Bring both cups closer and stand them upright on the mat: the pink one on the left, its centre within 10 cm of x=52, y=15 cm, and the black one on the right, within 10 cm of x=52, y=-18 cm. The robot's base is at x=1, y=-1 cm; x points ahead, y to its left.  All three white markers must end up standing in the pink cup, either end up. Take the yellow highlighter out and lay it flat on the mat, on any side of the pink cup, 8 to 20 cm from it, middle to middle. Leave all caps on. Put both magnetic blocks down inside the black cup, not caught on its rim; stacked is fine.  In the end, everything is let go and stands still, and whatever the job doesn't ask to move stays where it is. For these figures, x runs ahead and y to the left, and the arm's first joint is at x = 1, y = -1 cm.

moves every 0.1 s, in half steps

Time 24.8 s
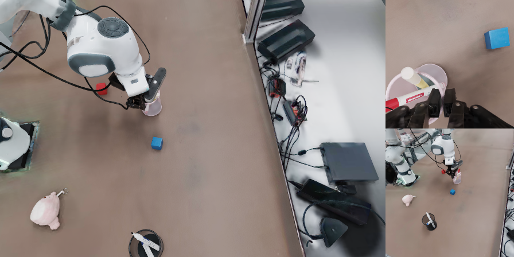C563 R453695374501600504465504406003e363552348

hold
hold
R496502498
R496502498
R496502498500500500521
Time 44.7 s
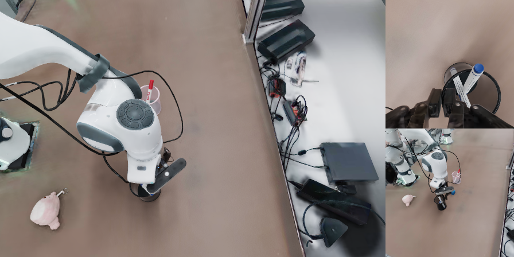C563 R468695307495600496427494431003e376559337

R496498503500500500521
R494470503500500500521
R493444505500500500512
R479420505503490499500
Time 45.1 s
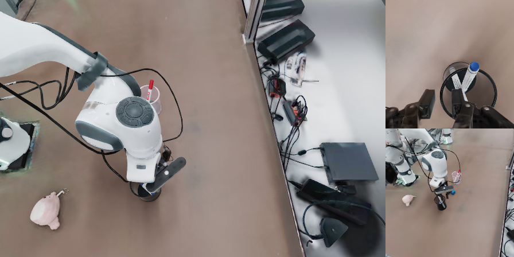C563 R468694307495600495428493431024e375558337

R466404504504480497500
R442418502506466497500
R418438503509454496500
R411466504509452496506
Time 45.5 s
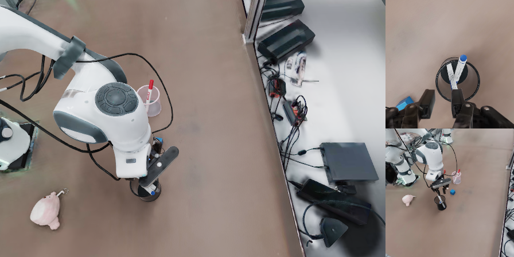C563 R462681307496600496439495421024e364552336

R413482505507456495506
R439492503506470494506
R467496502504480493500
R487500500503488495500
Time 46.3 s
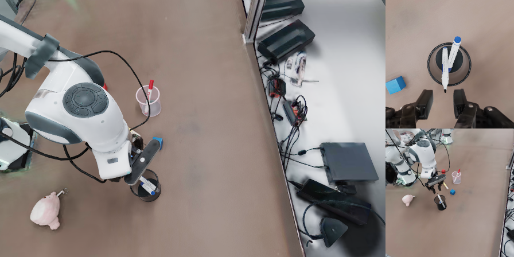C563 R453679308498600498451498413030e355549334

R498500499
hold
R501496507
R501496507
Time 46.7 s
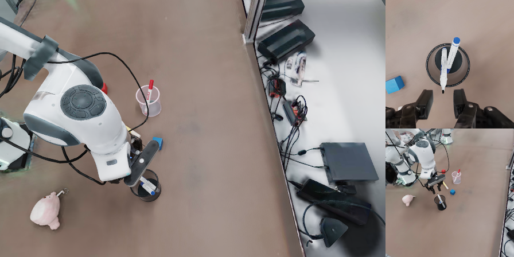C563 R453679307499600498453498412030e354549334

R502498505
hold
hold
hold
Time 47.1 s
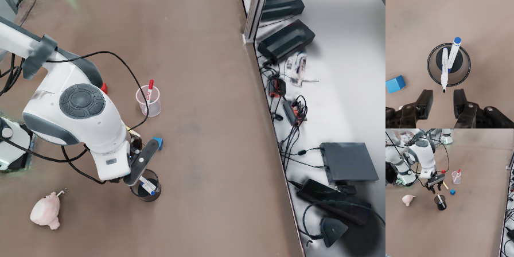C563 R453679307499600499452499412030e354549334

hold
R504526500
R507552499
R506564497
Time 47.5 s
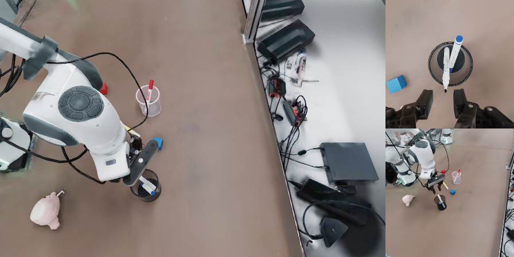C563 R453681308500600500452500412030e355549334

R505570496
R506560494
R506546494
R507530495
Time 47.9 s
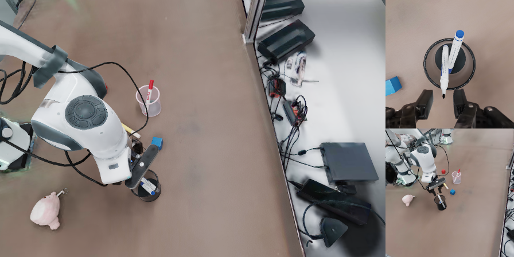C563 R452688308500600500452500412030e358550334

R510518494
R510514494
R510512494
R507512495
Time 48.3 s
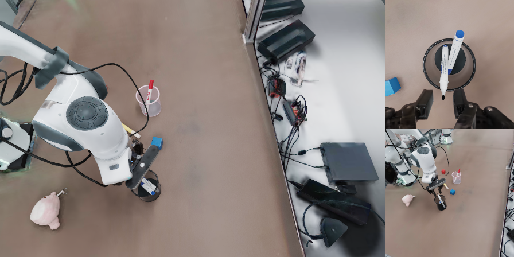C563 R452689308500600500452500412030e359550334

R507512495
R509508496
R508502498
R508498498
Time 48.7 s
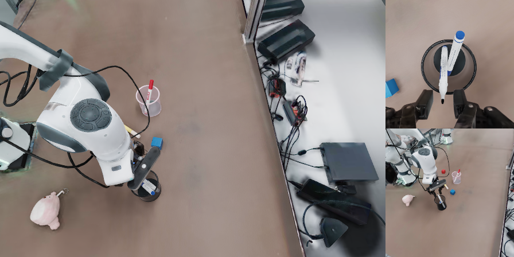C563 R452690308499600499452499412030e361551334

R505496498
R500496500500502500470
R497498501500500500470
R495498502500500500470
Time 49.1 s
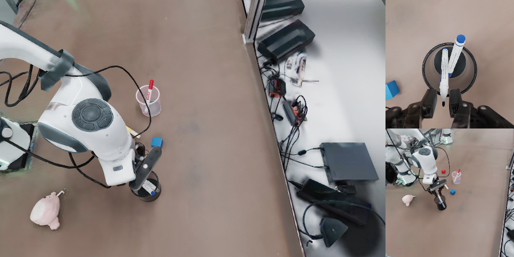C563 R453690307500600499452499412014e361551334

R495498502500500500482
R495498502500500500491
R495498502500500500491
R478468511500500500491
R463440518
R443404528
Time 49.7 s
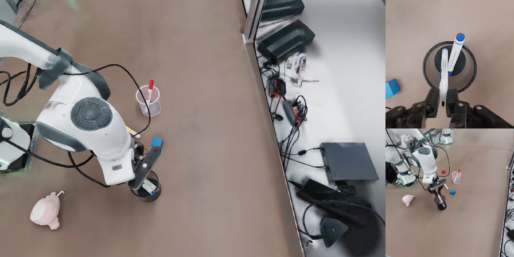C563 R452688308499600499453499412010e358550334

R427376538
R417362543
R412360548
R411366547
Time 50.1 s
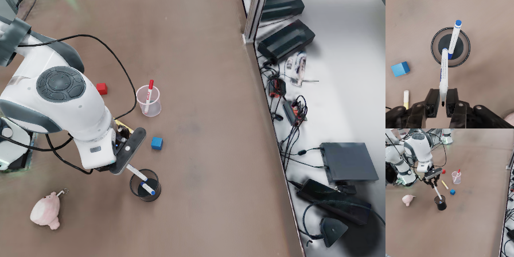C563 R444669313498600500453500412010e341546333

R412374545
R429394564496500503491
R446410582498496508491
R477444613498490517491
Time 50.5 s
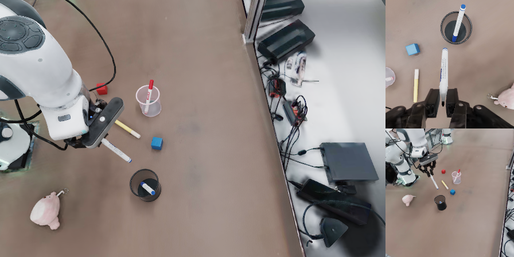C563 R435652323496600502456500410010e324545333

R506472640499484522491
R536496659501480528491
R556512665503480531491
R568526663504480534491
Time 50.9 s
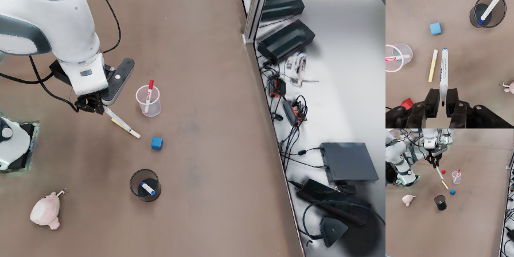C563 R436649347485599503468498405010e331545336

R575532659506480535491
R576532658506480535491
R574528657507478533491
R567520637507480529491
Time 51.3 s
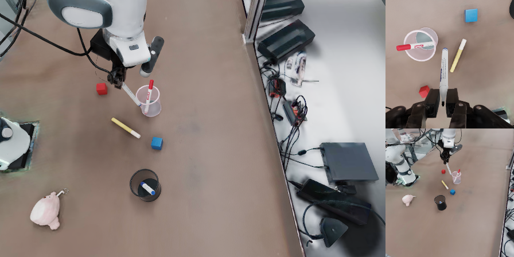C563 R444653371469595505479498402010e353549344

R561514618507482524491
R546506571505488516491
R532500533501494510491
R519496508
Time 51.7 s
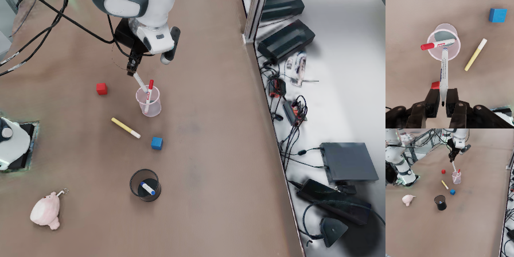C563 R450656383461592506485500401010e367554349

R507492499
R504490497
R504492497
R504494497
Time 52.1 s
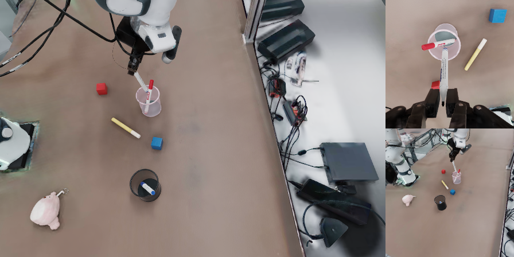C563 R451655383460592506485500401010e368555349

hold
hold
R501504503
R500504504
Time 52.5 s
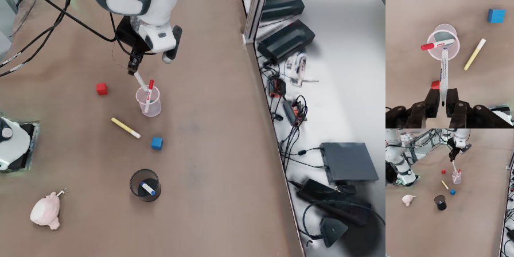C563 R451654383460592506485499401010e368555349

R501504503
hold
hold
hold
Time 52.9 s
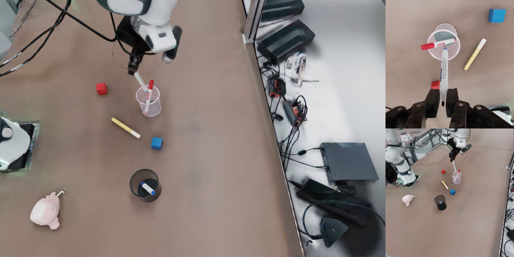C563 R451655383460591505485499401010e369555350

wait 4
R510526499
R521554495
R526584494
R529608493
R526618494
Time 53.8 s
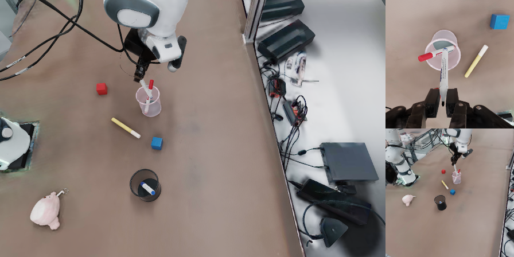C563 R454665383460591505485498401010e374558351

R521618495
R515598494
R510578494
R503554495
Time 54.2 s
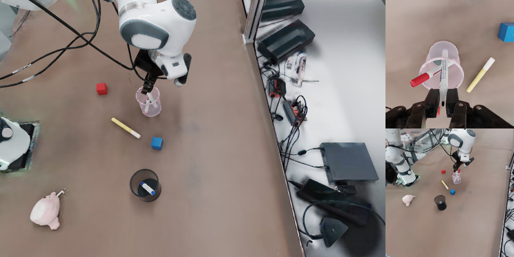C563 R457681382459591504485497401010e380564354

R498536495
R497518494
R494508494
R494502494
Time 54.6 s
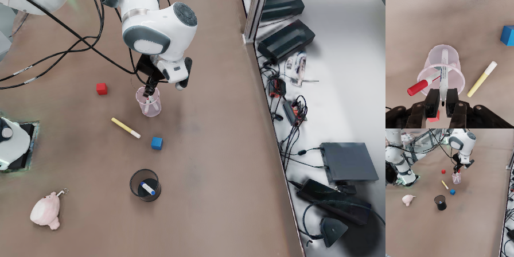C563 R457684382459591504485497401010e382565354

R494502494
R494502494
R494502494
R491500495
R490498497
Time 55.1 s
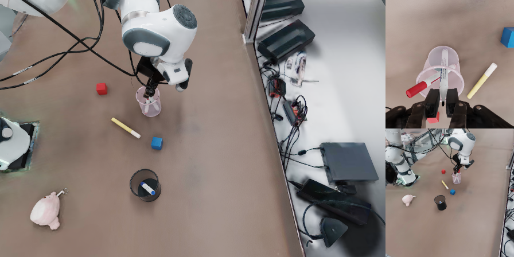C563 R458685382460591505485499401010e382565354

R491496500
R491496500
R493496501
R496496500
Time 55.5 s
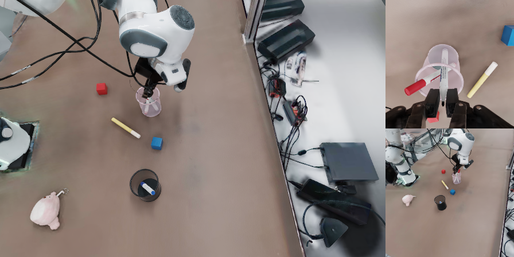C563 R456685381460591506485499401010e381564353

hold
hold
hold
hold
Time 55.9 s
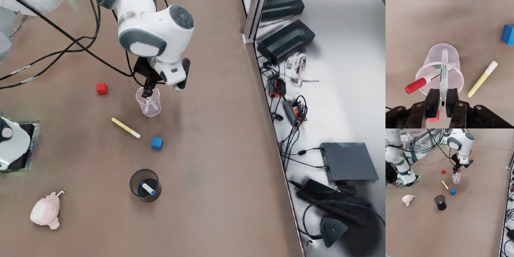C563 R456684382460591506485500401010e381564353

hold
hold
R503500499498500499517
R503500499498500499517
R513466493498500499517
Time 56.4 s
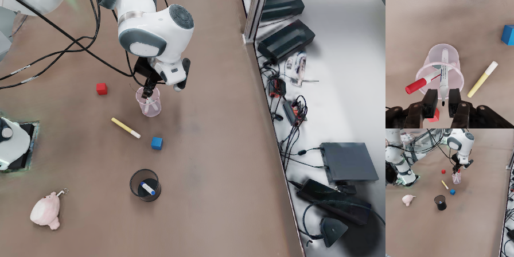C563 R456684382460592506485500401016e381564353

R523432487498500499510
R537416449496508498500
R546414411495514497500
R544442362493524496507
